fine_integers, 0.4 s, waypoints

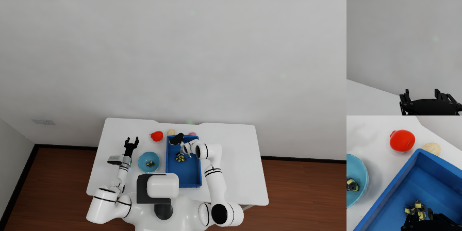R 427 -53 89, 25 16 -95, 66 -75 5, 26. L 473 277 153, 100 -7 -6, -4 -93 36, 62. Camera -112 -36 1417, 53 4 -84, 8 -100 1
42693,-5323,8880,-28485,-10942,-4587,2569,47323,27730,15334,20686,3202,19222,6200

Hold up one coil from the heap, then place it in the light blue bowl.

43987,-4010,6080,-28453,-10923,-4544,2642,47323,27730,15334,20686,3202,19222,6200
